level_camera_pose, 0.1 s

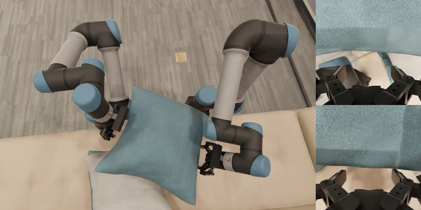R 195 850 3, -61 78 12, 30 8 95, 85. L -182 740 133, 11 99 -14, -30 -10 -95, 85. Camera 1534, 0 95 30, 100 0 0
R549713251439578512530508595085 L455685283511599486470490405085

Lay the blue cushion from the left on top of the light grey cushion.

R547711249438577511527509596085 L453684278513598487473491404085
